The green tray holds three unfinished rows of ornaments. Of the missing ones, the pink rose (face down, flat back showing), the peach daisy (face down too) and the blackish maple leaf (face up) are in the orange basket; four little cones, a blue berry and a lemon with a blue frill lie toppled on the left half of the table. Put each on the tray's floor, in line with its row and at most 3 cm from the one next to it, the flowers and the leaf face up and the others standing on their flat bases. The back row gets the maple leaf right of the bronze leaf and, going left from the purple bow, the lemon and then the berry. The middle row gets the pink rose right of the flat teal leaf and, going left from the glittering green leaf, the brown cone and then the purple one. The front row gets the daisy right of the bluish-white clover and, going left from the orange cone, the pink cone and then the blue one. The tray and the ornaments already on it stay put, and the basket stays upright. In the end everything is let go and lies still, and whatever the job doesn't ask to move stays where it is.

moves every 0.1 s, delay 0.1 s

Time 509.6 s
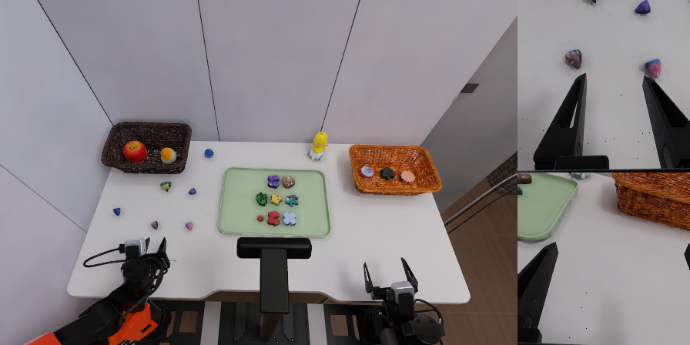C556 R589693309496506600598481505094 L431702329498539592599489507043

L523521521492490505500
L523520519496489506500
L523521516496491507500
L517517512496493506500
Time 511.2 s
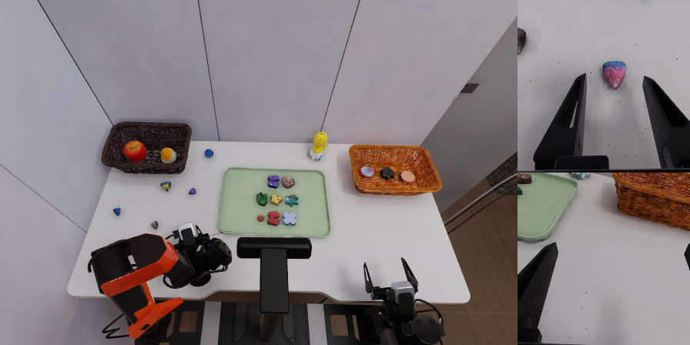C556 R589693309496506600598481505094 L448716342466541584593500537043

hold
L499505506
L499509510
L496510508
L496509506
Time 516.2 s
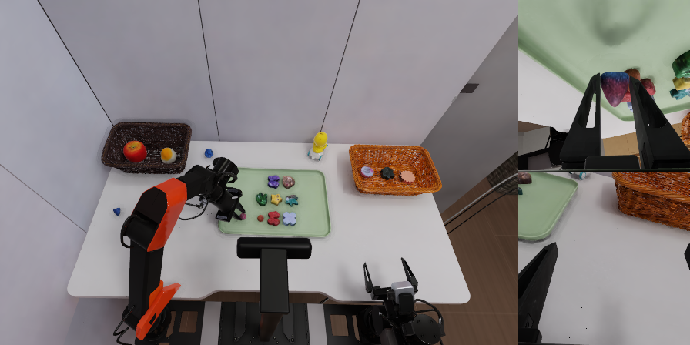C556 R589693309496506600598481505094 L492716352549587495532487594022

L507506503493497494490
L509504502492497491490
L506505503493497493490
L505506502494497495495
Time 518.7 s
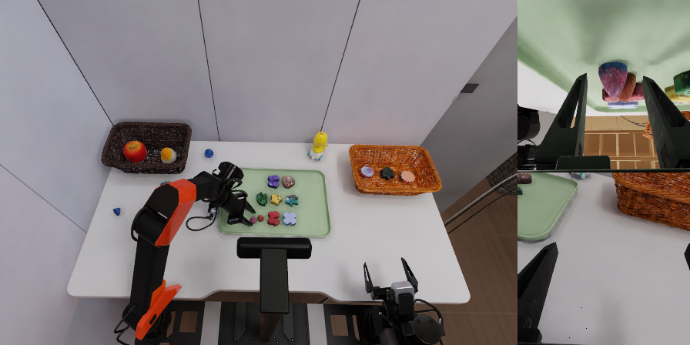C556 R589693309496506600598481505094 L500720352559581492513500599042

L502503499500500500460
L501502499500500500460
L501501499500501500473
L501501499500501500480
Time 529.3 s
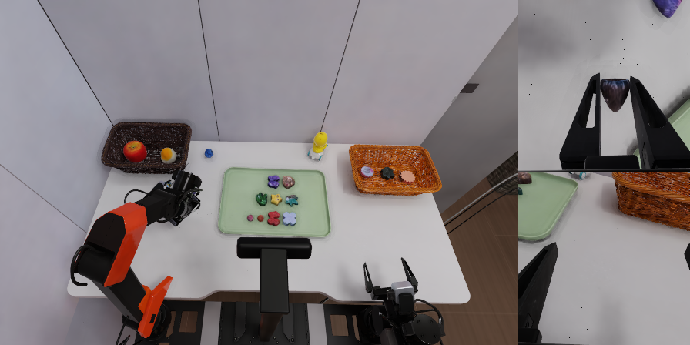C556 R589693309496506600598481505094 L445714357494592540565474571022

L524499510493498492490
L524501510493497492490
L530501508489495488490
L523500509493498491490
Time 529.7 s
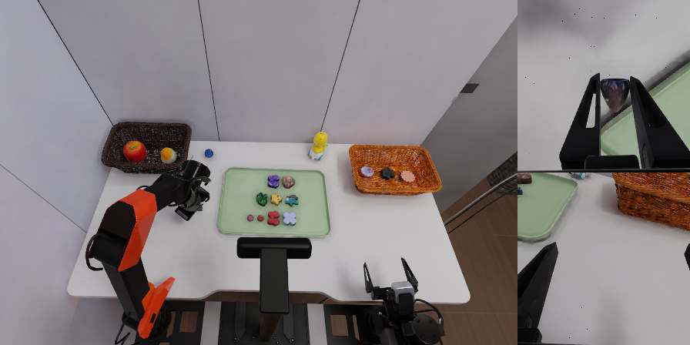C556 R589693309496506600598481505094 L456713360506596528557474578022

L523502510493497492490
L531502508489495488490
L524501509493497492490
L523505509492497492490
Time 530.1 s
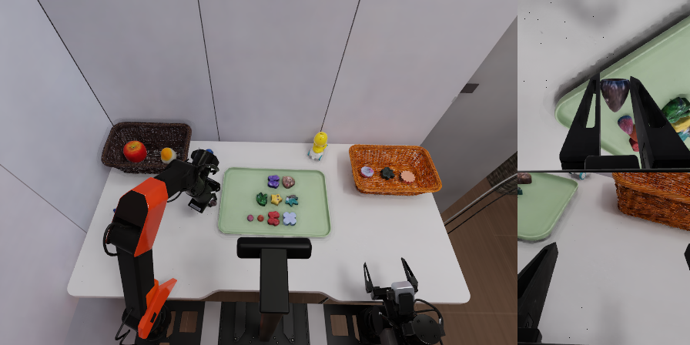C556 R589693309496506600598481505094 L467712363519597518549475583022

L530504509489495488490
L521504509493497492490
L521508508492497492490
L528508507489495488490
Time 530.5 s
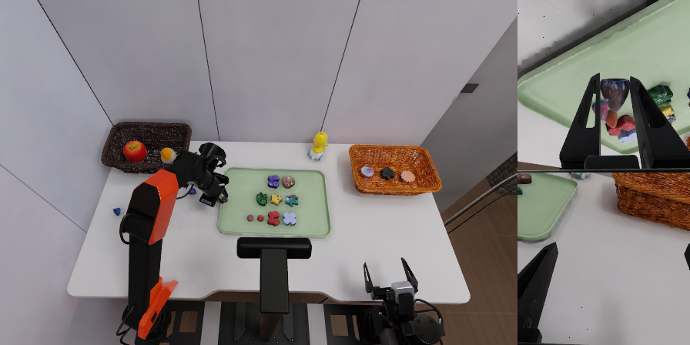C556 R589693309496506600598481505094 L476713366531595508542479588022

L532510511488495486490
L529513510488496487490
L517511507492497493490
L513510506492497493490
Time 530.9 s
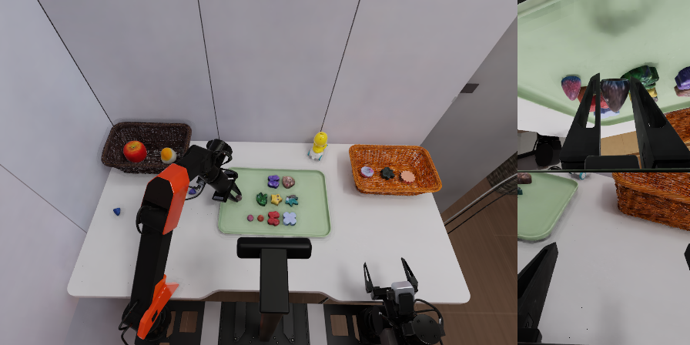C556 R589693309496506600598481505094 L488715369548588497533486593022

L515507505491496491490
L513508507492496492490
L506508505495498496490
L504507504495498495490
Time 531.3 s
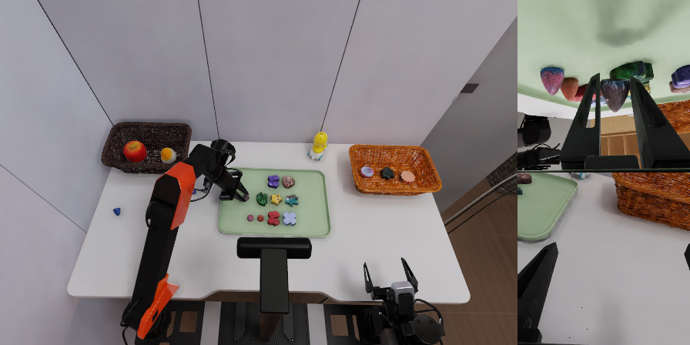C556 R589693309496506600598481505094 L494717370557581490528492596022

L505505503494497494490
L504506505494496494490
L505506504494497494490
L503505504497498496490
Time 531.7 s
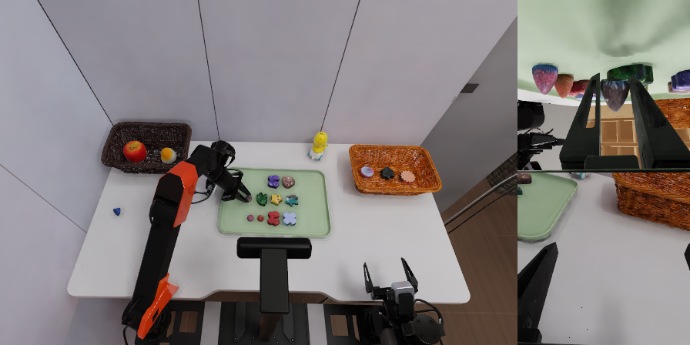C556 R589693309496506600598481505094 L496719370564575484525499597022

L500506503
L499507503
L498505502
L498502502499499500514
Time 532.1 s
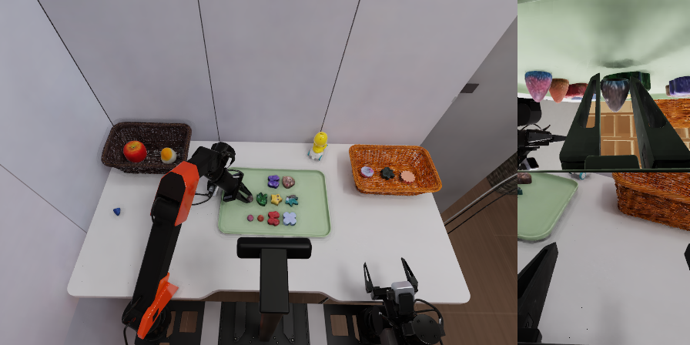C556 R589693309496506600598481505094 L497721371566574484524499597022

L498501502499499500514
L499501502500499500511
L499501501
L498501501
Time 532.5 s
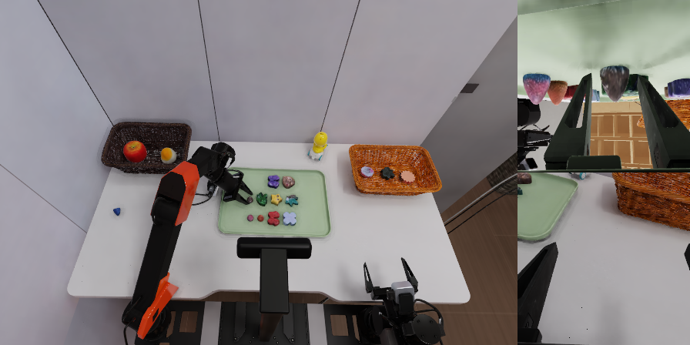C556 R589693309496506600598481505094 L497721371566574484524500597034

L499500501
hold
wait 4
L498495500
L497489501
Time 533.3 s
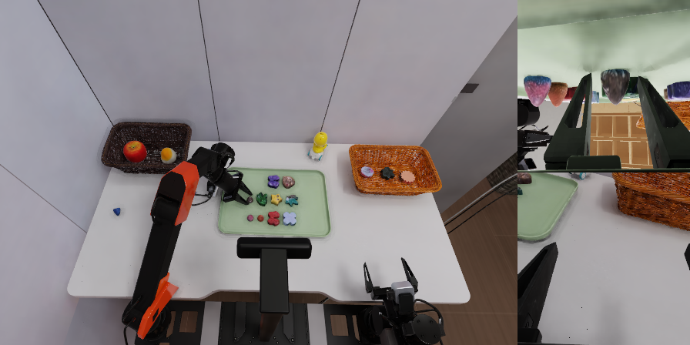C556 R589693309496506600598481505094 L497722371566574484523500597034

L486485504505501504500
L475484506510502508500
L468484504512503510500
L465485501513504512500
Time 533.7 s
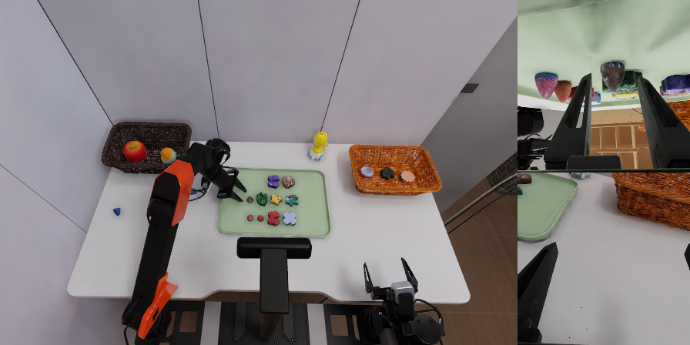C556 R589693309496506600598481505094 L490718373559580489525494597034

L463488497512505513508
L463489495512506512507
L475492496508504508500
L475493496507503508500
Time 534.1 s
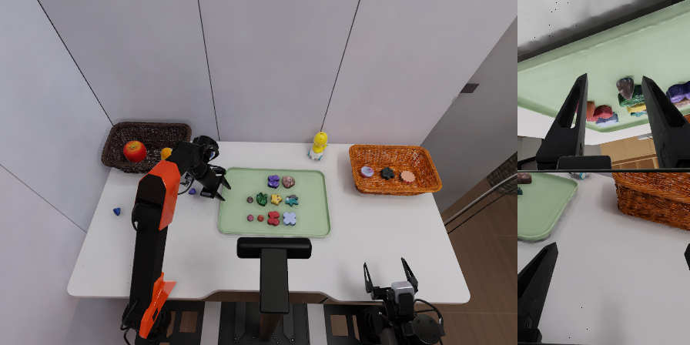C556 R589693309496506600598481505094 L476714372544590499534484593041

L468495496509505510500
L471496496507504509500
L472494495508504509500
L468495495509506510500
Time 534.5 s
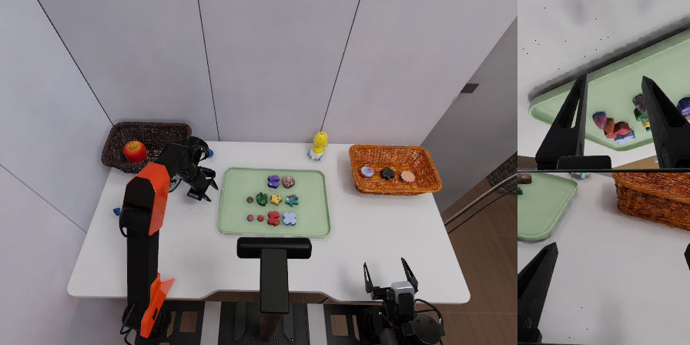C556 R589693309496506600598481505094 L465714371532594506542480588041

L471495494507504509500
L470495495508503509500
L467497494509505510500
L470497493507504509500
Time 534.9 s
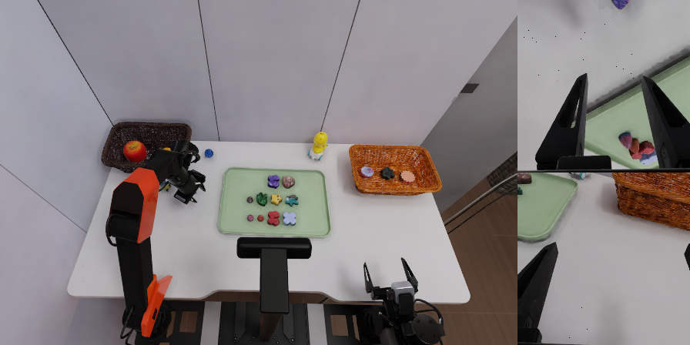C556 R589693309496506600598481505094 L452713369519597515552477582041

L470496493507504509500
L466497493509505511500
L469497493507504510500
L471496492507504509500
